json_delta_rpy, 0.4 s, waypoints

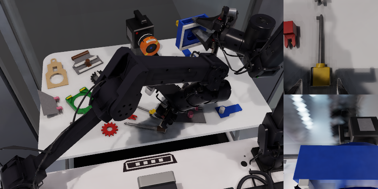R 373 -206 211, 72 70 1, 0 1 -100, 27. L 219 -71 33, 39 48 -78, 78 -63 1, 42. Camera -271 78 698, 64 -12 -76, -19 -98 0

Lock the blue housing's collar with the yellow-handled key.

{"right": {"position": {"x": -0.3, "y": 0.1, "z": -0.2}, "rotation": {"roll": 0.1, "pitch": 0.0, "yaw": 0.1}, "grip": 0.18}, "left": {"position": {"x": 8.4, "y": 10.8, "z": -18.8}, "rotation": {"roll": 1.4, "pitch": -1.3, "yaw": -0.1}}}
